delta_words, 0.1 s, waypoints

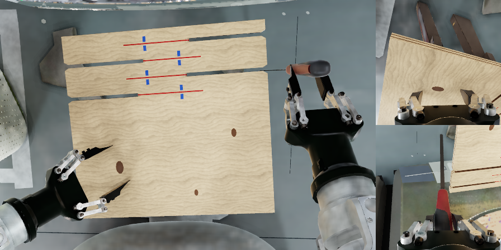R 81 633 -11, -17 70 69, -98 -15 -8, 29. L -214 732 -175, 58 77 28, -44 0 90, 65. Camera 954, -12 98 -14, 99 12 0

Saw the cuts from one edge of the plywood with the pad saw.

R up 1 away 1 tipaway 0 close 29 L left 8 down 10 near 6 tipnear 1 ccw 1 tipleft 1 close 1
